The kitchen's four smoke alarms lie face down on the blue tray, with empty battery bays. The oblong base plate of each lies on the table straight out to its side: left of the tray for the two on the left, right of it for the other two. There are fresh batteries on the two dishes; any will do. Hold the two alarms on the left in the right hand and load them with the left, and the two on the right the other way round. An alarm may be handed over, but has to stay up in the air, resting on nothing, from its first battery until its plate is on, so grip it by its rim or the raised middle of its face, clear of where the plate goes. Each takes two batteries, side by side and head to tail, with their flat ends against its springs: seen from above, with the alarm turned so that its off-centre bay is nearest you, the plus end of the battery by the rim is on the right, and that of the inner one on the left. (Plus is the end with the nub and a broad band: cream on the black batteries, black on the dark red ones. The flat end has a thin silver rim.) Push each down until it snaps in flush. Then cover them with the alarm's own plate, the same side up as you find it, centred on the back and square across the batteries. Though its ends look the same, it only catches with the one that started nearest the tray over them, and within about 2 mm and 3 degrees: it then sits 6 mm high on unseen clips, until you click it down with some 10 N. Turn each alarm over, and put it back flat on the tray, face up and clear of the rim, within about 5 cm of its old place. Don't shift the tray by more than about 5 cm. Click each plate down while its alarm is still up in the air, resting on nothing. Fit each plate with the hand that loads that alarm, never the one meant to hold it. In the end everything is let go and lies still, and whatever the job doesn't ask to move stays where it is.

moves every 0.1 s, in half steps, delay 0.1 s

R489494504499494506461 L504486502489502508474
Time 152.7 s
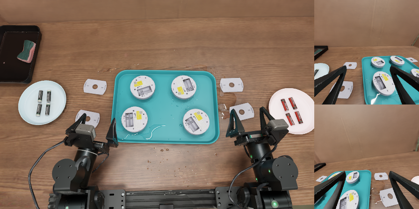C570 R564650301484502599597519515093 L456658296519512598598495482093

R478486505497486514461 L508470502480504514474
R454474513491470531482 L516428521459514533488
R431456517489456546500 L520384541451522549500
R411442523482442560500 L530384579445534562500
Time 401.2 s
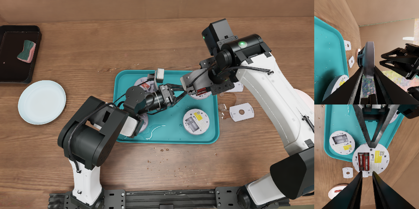C570 R537659323494599516464483592023 L524668324594501534506401488022

hold
hold
hold
hold
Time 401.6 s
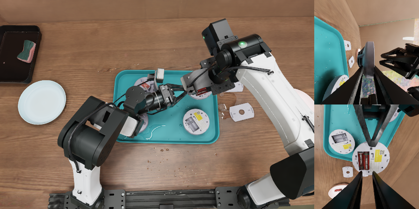C570 R538659324496598517464483592023 L524668324594501534506401488022

R501510503496502498485
R504520504494504495485
R504530506492504494494
R503538508490504493500
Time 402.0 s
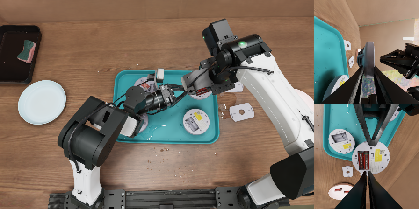C570 R538659324496598517464483592006 L524668324594501534506401488022

R501546507487502494500
R499550506486502493500
R502556501483500494500
R503564499481502493500
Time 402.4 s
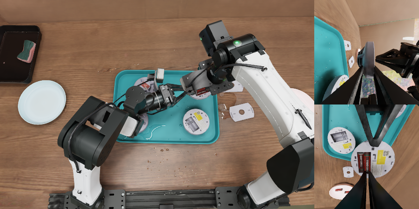C570 R539662324499599514464487592006 L524668324594501534506401488022

R503574495478500491500
R504586491472500489500 L500496500
R504578491476500490500 L500490500
R504560491481502493500 L499488502
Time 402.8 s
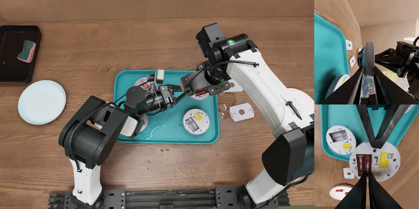C570 R539668325502600508464493593006 L524670324594503535507401490022

R504550491485502495500 L500480500505502498490
R504550491485502495500 L500482500505502498490
R502530492490500497500 L500482500505502498490
R497510492496500500500 L500482500505502498490
R496488496503500504500 L500482500505502498490
R495466497511502505500 L501482498505502498490
R495454497514502507500 L501488498
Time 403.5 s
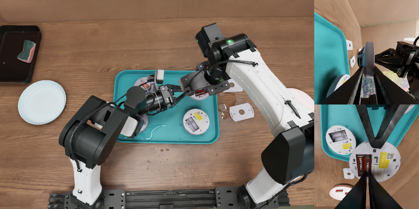C570 R539667325501600509464492593006 L524669324594502535506401489022

R496448496516502508500
R486454488515502501500 L501518498
R476456481519504494500 L500526500494500504490
R478472485512504493500 L499526502494498504490
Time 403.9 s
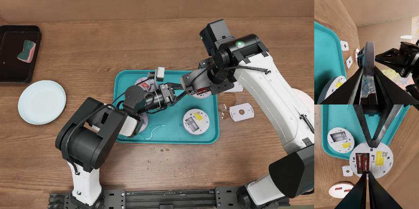C570 R538659324498598517464483592006 L525665324594499533504401485022

R493486492507506495500 L499524502494498504490
R504498500502508496500 L499524502494498504490
R504500502501506498500 L499524502494498504490
L499520502495498502490
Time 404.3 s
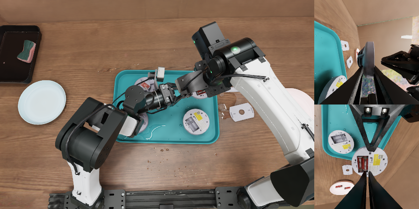C570 R535656322501597523464479591006 L525665323594500533505401485022

L498516504
L498508504
hold
hold
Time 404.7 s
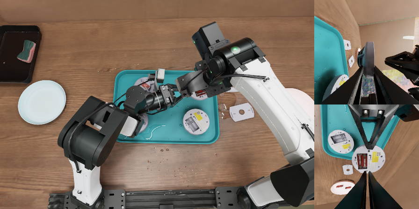C570 R535656322502597523465479591006 L525668323594501533506401487022

hold
R507504508497516505540
R514506516496532509540
R532510534494570517540
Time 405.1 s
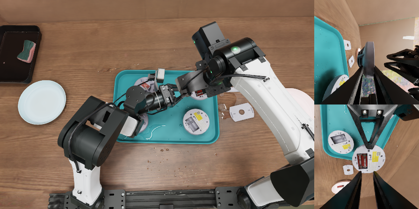C570 R536655322502597523468479592035 L525668324594501534506401487022

R548518548491600522533
R560530554489622526521
R561534552488632530506
R563532549489638530500
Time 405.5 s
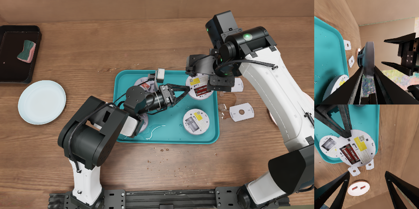C570 R544655330505598521516478596077 L525668324594501534506401487022

R564532547489642530500
R561536543489644530500
R558542540492644530500
R553548533493644528500
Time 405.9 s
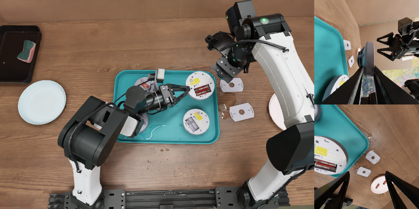C570 R556658338506599515577486562077 L525668324594501534506401487022

R547552527491644527500
R538558523492646525500
R531562522492648525500
R520570514491648522500
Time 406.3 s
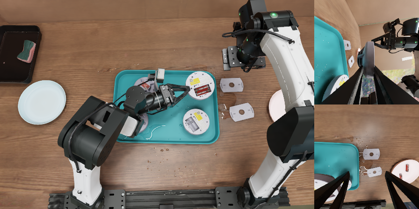C570 R565664342505599510600496496077 L525668324594501534506401487022

R512574512492650521500
R504578504491650518500
R503586495488652516500
R503606486484650514500
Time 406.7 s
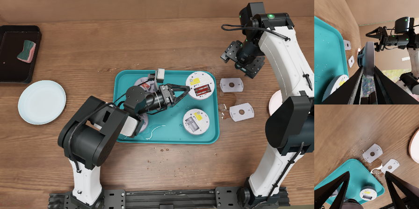C570 R567670345503600509578503438077 L525668324594501534506401487022

R503620481482648514500
R503620479482608509500
R506610478483570507500
R505580480487536505500
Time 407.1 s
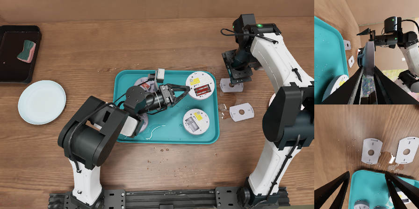C570 R567684345501600504518504402077 L525668324594501534506401487022

R505554480489520504500
R506538483489510504500
R505534485489506504500
R505532485490504502500
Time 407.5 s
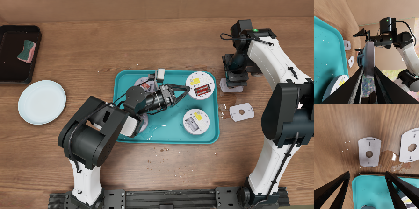C570 R567689344501600503507503400077 L525668324594501534506401487022

R506532487492504503500
R504530487492502503500
R503522490495500502500
R500510496
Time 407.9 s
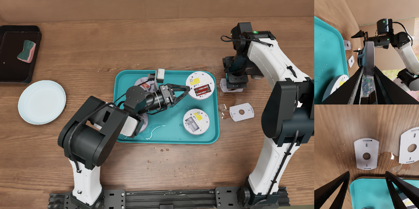C570 R568692342500600500505500400077 L525668324594501534506401487022

hold
hold
hold
R500512504
R501524507500500500500
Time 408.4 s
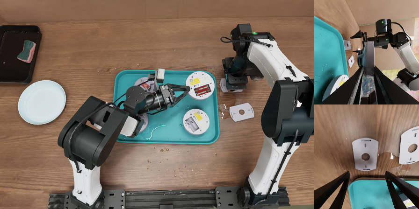C570 R568693342499600499505499400077 L525668324594501534506401487022

R501524503
R501524498
R503522499
R502520501
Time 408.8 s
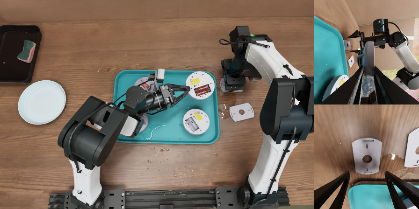C570 R568697343499600499505500400077 L525668324594501534506401487022

R503520499
R503520499
R503514499
R502514496
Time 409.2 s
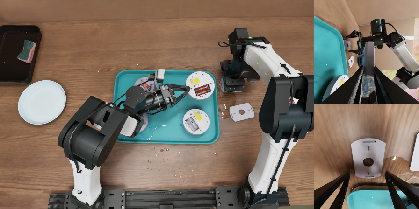C570 R568699343499600500505500400077 L525668324594501534506401487022

R501514498
R501510498
R501506498
hold
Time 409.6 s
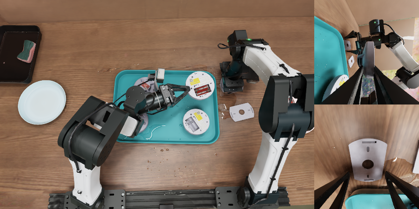C570 R568702343499600499505499400077 L525668324594501534506401487022

hold
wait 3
R501502498500502500460
R501502498500502500460
R501502498498502499460
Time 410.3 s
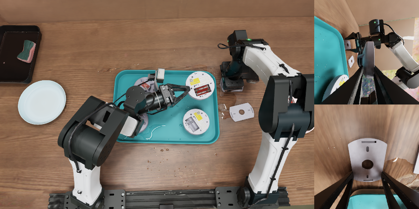C570 R568702343499600500505500400060 L525668324594501534506401487022

R501502498498500499460
R501500498500500500460
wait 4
R501478498
R501456498
R503408508503472499490
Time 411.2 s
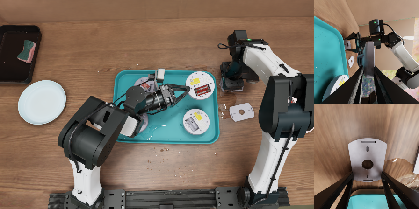C570 R568702342499600498505498400060 L525668324594501534506401487022

R503362526513442497490
R503334544523406498490
R502324541527382500490
R490328529530366499490
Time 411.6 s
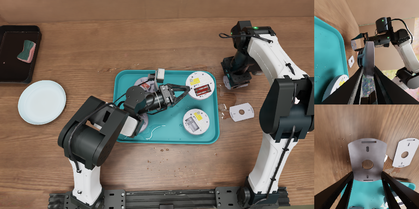C570 R568691341500600492525493403060 L525668324594501534506401487022

R480336514529358496490
R454356489526356493490
R432370471527354491490
R400400444526358488490
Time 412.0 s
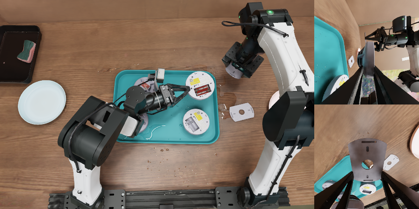C570 R564669342499600501583501444060 L525668324594501534506401487022

R386430419524364487490
R389464403520378487490
R398482399517390488490
R432490426513426491490
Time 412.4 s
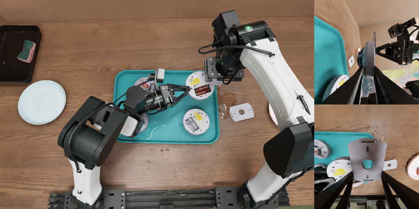C570 R546662331498600508600502503060 L525668324594501534506401487022

R457490456512456493490
R479490483513480497490
R490490488510492498490
R494484490508494497490 L501494498
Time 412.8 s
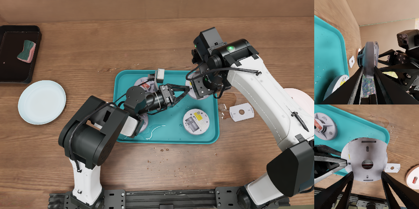C570 R537664322498599510595498533060 L525668324594501534506401488022

R493482492507496499490 L501494498
R494482495507496499490 L501494498
R496482496506496501490 L499494497
R496482496506496501490 L501494498
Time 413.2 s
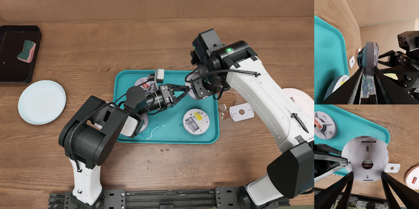C570 R536665321499599511594497534060 L524669324594502535506401488022

R496482496506496501490 L501494498
R496482496506498501490 L501494498
R496484498506498501490 L501494498
R502488501 L501496498
R504494502 L501496498
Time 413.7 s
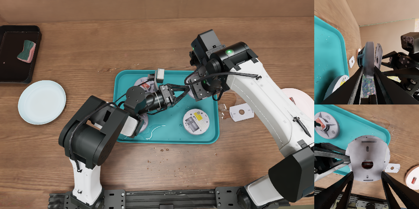C570 R535663320498599512594497535060 L524668324594501535506401488022

R504498502 L498496499
L498496499
L500496500
L501496498
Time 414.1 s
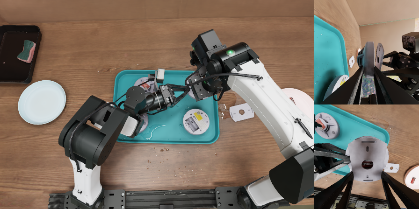C570 R535663320499599513594497535060 L525668324594501534506401488022

L500496500
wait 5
R496502503
R494504504499500502490
R494504504
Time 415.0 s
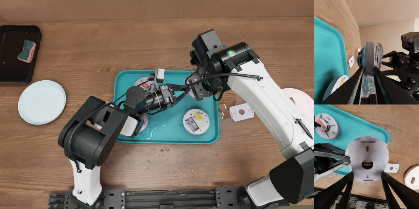C570 R535663320498599514594497535060 L525668324594501534506401487022

R495504502
R496504503
R496504503
R496504503
R495504502
R495504502
R497504501
R497504501
R497504501
R497504501
R497504501
R497504501
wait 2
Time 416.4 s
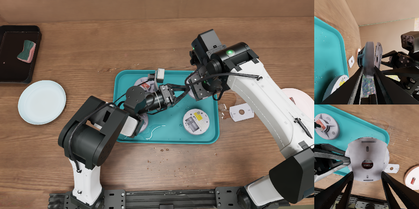C570 R535663321498599514594497535060 L525668324594501534506401487022

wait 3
R502502501498500499490
R504506502496502498490
R504506502
R504504502
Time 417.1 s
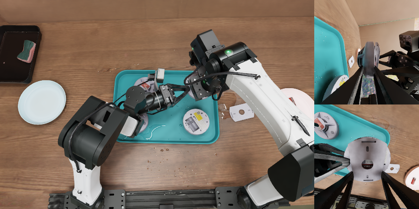C570 R535664321499599513594496535060 L525668324594501534506401488022

hold
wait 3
R500506500496500498490
R500510500
R502522496493500496490
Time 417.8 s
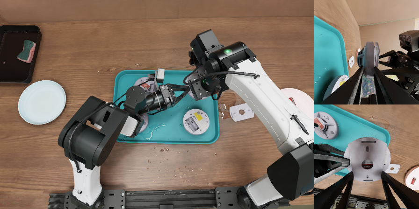C570 R535664321499599512594496535060 L525668324594501534506401488022

R505534494489498495490
R506550492483498494490
R508564488478498491490 L501496498
R508558488479500492490 L502492496
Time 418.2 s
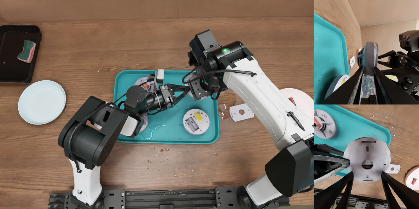C570 R535666321500599511594496535060 L524669324594503535507401490022

R509548487484500492490 L502490496
R511542483486500493490 L504484497505502498490
R512542484486502493490 L504484497505502498490
R512542484486502493490 L504484497505502498490
R512542484486502493490 L504484497505502498490
R507510486496502496490 L504486497505502498490
R503480490506502501490 L504486497505502498490
R503476490506502501490 L504486497
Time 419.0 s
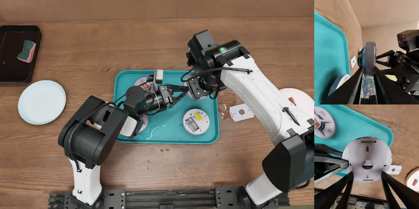C570 R534668322500600508593497536060 L524670324593504536508401491022

R504478491505502503490 L504494497
R504488491 L504504497
R504490491 L503506499
R506494492 L503508499
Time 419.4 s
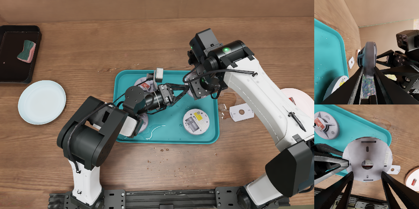C570 R534665322498599511593497536060 L524667324593501536506401487022

R506494492 L503508499
R506494492 L503508499
R506494492 L503508499
R506496492 L501508498
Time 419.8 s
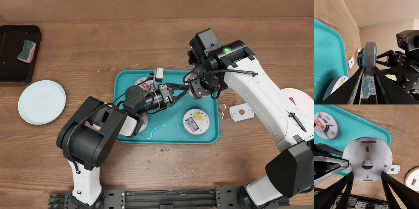C570 R535665322499599512593497536060 L524667324594501535506401487022

R504496493 L501510498
R501498494 L498512499
L497512501
L496510503
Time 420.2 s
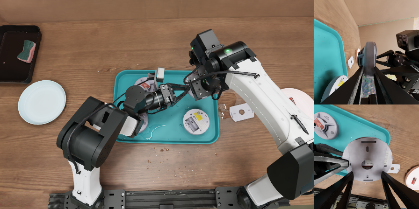C570 R535664321499599512594497535060 L525667324594500534505401486022

L496510503
L496510503
L496510503
L496510503
L496510503
L496510503
L496510503
L496508503
L496508503
L496508503
L496508503
L496508503
L496508503
L497508501
R500498500500500500514 L497508501
R500498500500500500513 L497508501
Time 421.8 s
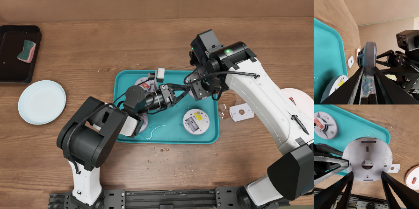C570 R535664321499599512594497534060 L525667324594501534505401486022

R499498502500500500511 L497508501
L500504500
R501506503 L501504498
R500504504 L501504498
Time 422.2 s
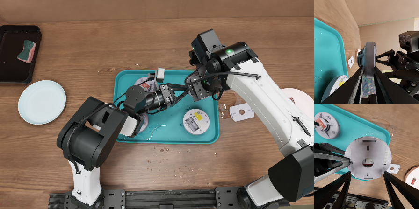C570 R535663321498599513593497536071 L525667324594501534506401487022

R502486501 L498504499
R501466498 L498504499
R500448509501538507500 L501504498
R497442519502576514500 L501504498
R495460524499610520500 L496504498515500505490
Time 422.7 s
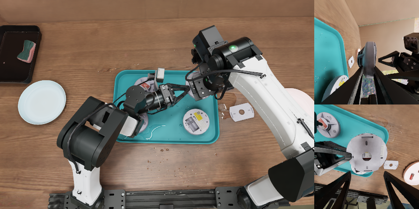C570 R536658319499599511596498529071 L525667324594501534506401487022

R494480526495632524500 L494504499530502512490
R497498528489644526500 L496502498566502524490
R498504526485650526500 L497498496597502534490
R497500525485652526500 L497500496619502543490
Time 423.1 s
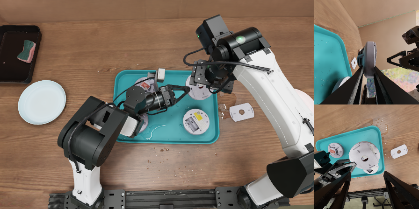C570 R535653321495599512598508479071 L525668324594502534510403476022

R497500523485652526500 L498498499630502548490
R498502521486626520490 L498500499636502549490
R500504518488602516490 L498502499640502551490
R499506515491566509495 L498502499642502552490
